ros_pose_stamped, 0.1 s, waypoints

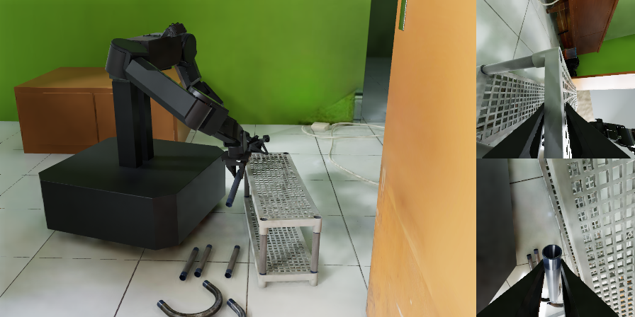R 359 -50 274, 5 15 -99, 99 9 6, 23. L 364 284 242, 86 -44 -25, 11 -31 94, 32. Camera 946 -1666 972, -32 88 -34, 94 34 0
right_pose: {position: {x: 0.3594, y: -0.0505, z: 0.2744}, orientation: {x: -0.671, y: -0.737, z: -0.073, w: 0.035}}
right_gripper: {position: 0.0229}
left_pose: {position: {x: 0.3640, y: 0.2844, z: 0.2422}, orientation: {x: 0.717, y: 0.332, z: 0.379, w: 0.482}}
left_gripper: {position: 0.0320}

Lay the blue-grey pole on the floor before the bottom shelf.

right_pose: {position: {x: 0.3555, y: -0.0687, z: 0.2430}, orientation: {x: -0.670, y: -0.740, z: -0.061, w: 0.025}}
right_gripper: {position: 0.0000}
left_pose: {position: {x: 0.3607, y: 0.2865, z: 0.2357}, orientation: {x: 0.724, y: 0.334, z: 0.369, w: 0.477}}
left_gripper: {position: 0.0268}
